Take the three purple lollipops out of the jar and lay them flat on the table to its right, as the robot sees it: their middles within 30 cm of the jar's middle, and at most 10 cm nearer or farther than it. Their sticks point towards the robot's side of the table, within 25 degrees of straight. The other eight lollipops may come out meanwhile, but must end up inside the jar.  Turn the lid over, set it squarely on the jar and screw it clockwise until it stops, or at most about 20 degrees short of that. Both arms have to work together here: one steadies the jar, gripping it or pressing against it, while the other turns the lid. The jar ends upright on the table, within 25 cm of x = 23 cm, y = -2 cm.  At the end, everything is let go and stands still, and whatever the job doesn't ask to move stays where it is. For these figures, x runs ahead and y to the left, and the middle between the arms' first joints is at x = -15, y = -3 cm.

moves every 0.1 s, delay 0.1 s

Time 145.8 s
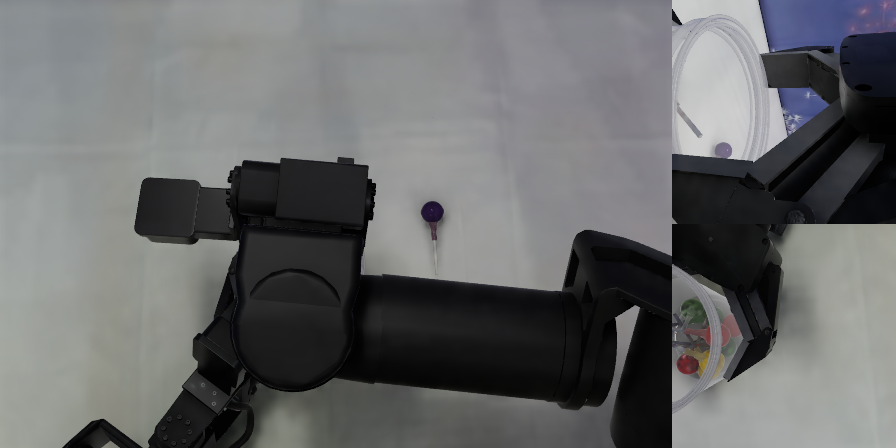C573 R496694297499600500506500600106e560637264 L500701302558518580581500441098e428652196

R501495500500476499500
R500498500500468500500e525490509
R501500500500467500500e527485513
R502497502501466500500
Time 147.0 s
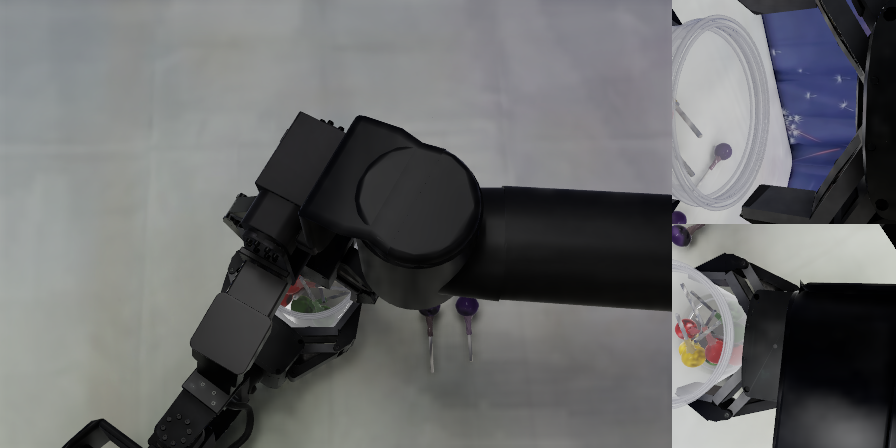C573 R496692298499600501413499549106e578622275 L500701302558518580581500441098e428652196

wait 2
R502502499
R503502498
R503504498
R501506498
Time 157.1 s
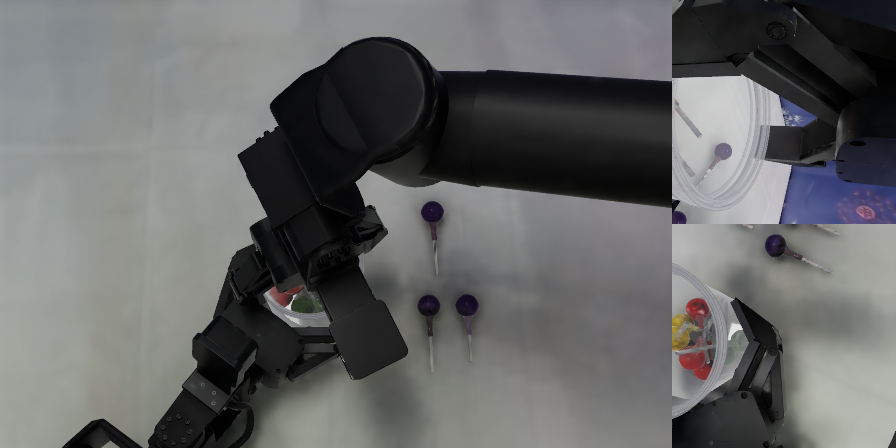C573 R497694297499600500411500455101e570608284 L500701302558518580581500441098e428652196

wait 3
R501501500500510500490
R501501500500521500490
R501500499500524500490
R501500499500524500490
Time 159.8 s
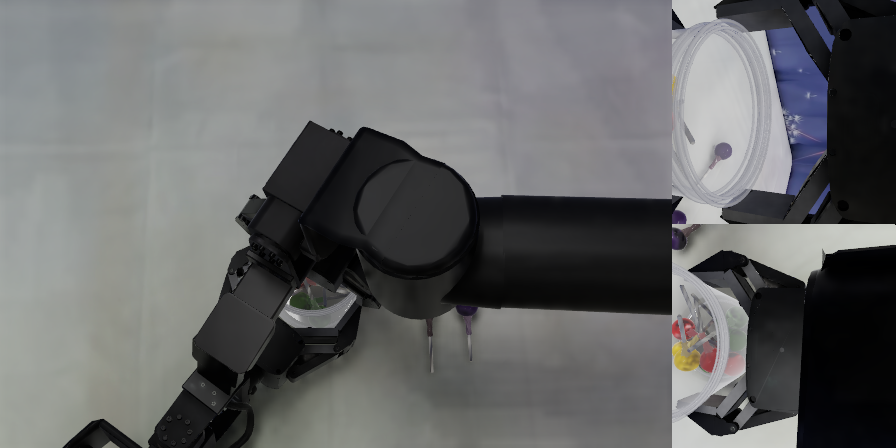C573 R499695298501600502415500553106e578622275 L500702302558518580581500441099e428652196

R500478501 L496499495500500500508
R501468503 L494498491
R508466507498501503500 L488495482
R515469509495501505500 L483491475
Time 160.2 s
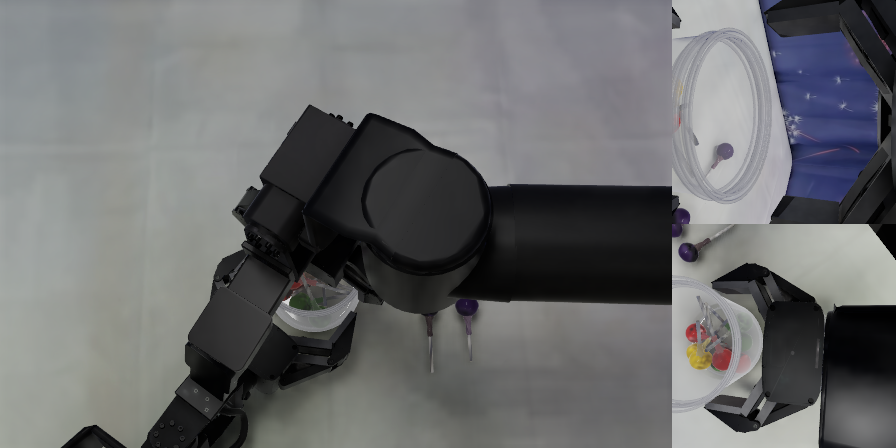C573 R499686298501600500415501553106e580619276 L498701300558518580581500441107e426651194

R522479512494500505500e526481502 L482484474500498500500
R522486512494500505500e524482501 L483478476500496500500
R522491513495501504500 L486477478500496500500
R521492513495501504500 L488475481500494500500
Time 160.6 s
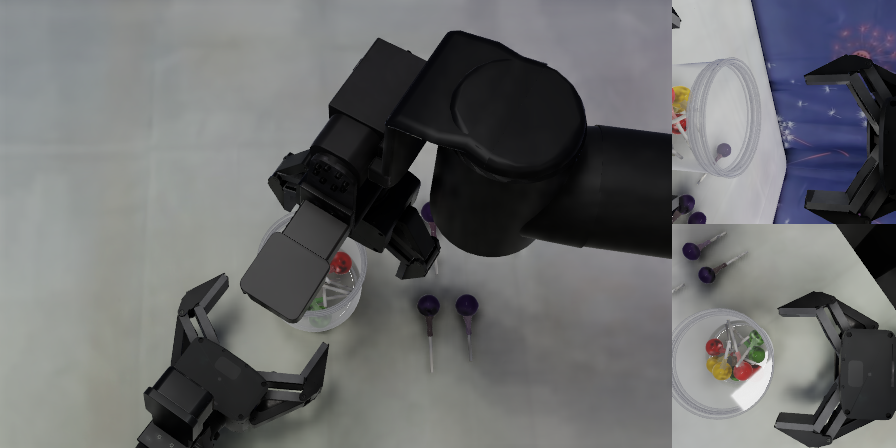C573 R507679301494599490415500553106e590614276 L491693291554517582583501445107e418645185

R521492512494500504500 L490471483500492500500
R520492512495501504500 L492471484499493500500
R513495509497501503500 L495481488499496500500
R513495508497501503500 L496487491500497500500
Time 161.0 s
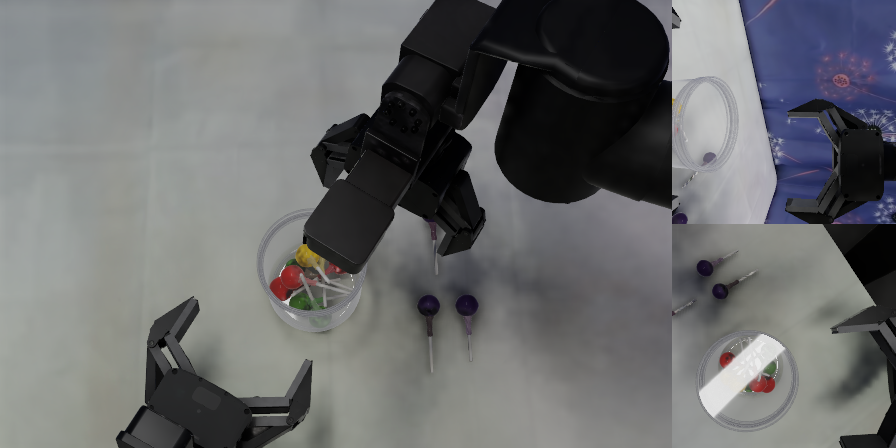C573 R515676305489598481415501553106e596611274 L487681285545517588589501454107e414638176

R515494508496500504500 L496490493500496500500
R516495509496501503500 L497490494500497500500
R512496507497501502500 L498492494500498500500
R510496506498501502500 L498494495500498500500
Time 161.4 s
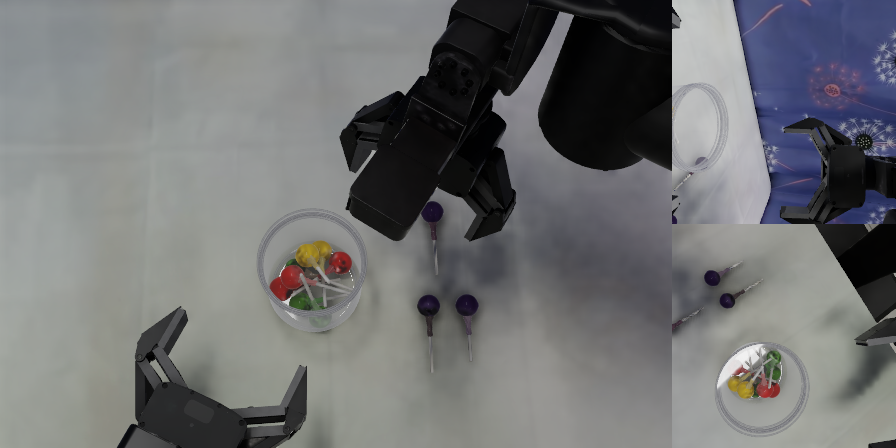C573 R520674307485596476415500553106e599610273 L485678283541517590591501458107e413636173

R508496505498500502500e504492501 L499498497
R507497504e503492502
R507498505499500501500
R506498504
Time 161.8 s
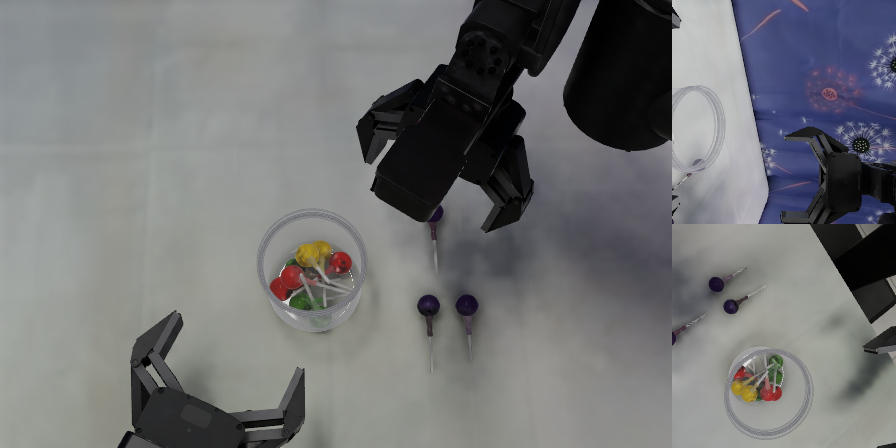C573 R523673308483595472415500553106e601608273 L485676283540517590591501459107e413635172

R506497505498501501500
R505497504
R503498504
R501498502
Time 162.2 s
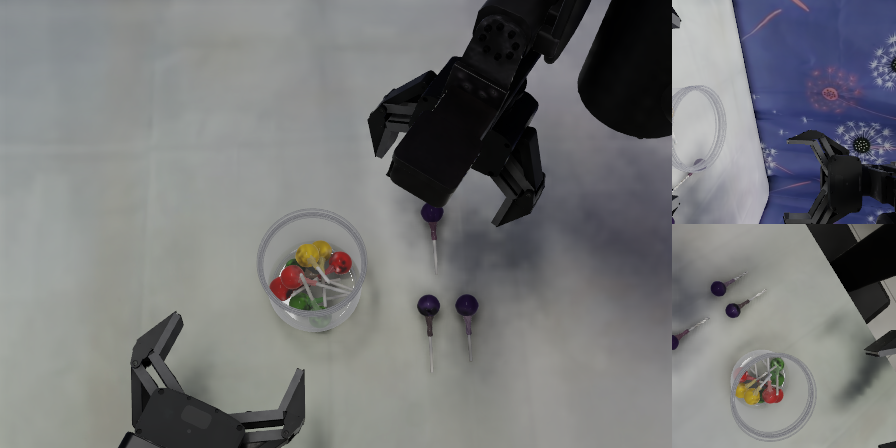C573 R525673309482594471415500553106e601607273 L485677282540517590591501459107e413635172

R501498502
R501499502
hold
hold
hold
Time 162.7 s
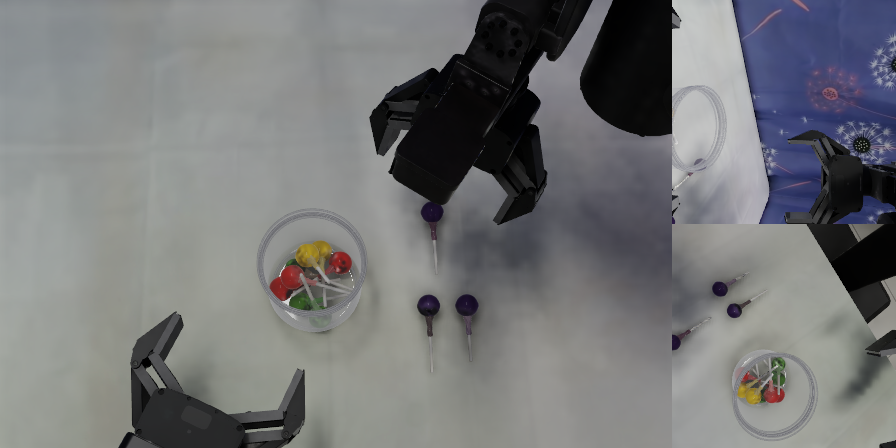C573 R525673309482594471415500553106e601607273 L485677282540517590591501459107e413635172

hold
hold
hold
hold
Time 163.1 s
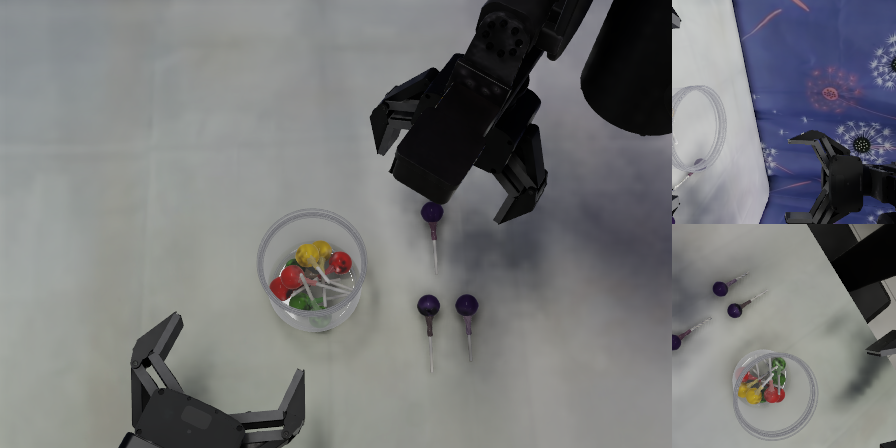C573 R525673309482594471415500553106e601607273 L485677282540517590591501459107e413635172

hold
hold
hold
hold
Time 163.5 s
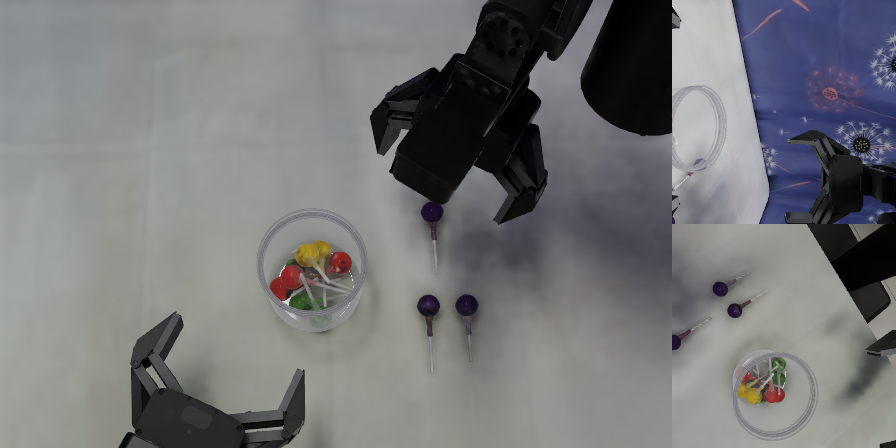C573 R525673309482594471415500553106e601607273 L485677282540517590591501459107e413635172

hold
hold
hold
hold
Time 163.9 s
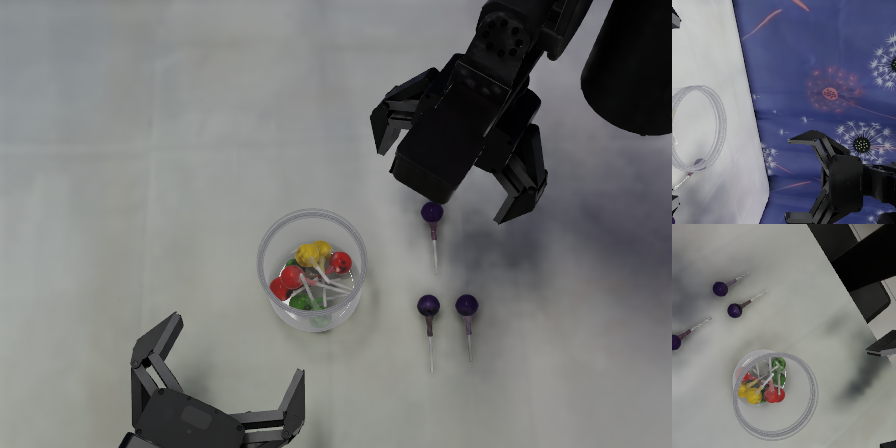C573 R525673309482594471415500553106e601607273 L485677282540517590591501459107e413635172

done
